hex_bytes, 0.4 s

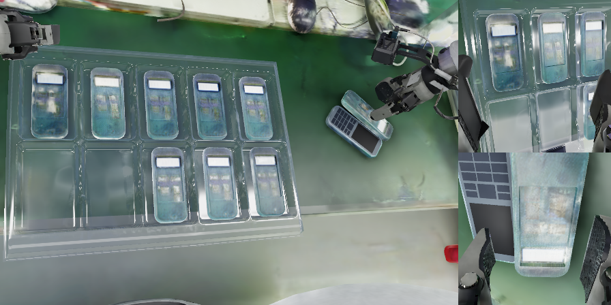R 546 655 377, -31 95 -9, 53 25 81, 65. L -89 495 298, 28 78 56, 92 -38 6, 76. Camera 704, 31 89 33, 94 -33 0

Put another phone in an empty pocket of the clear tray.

7B77FC91F8397558877618008008008008008005F0
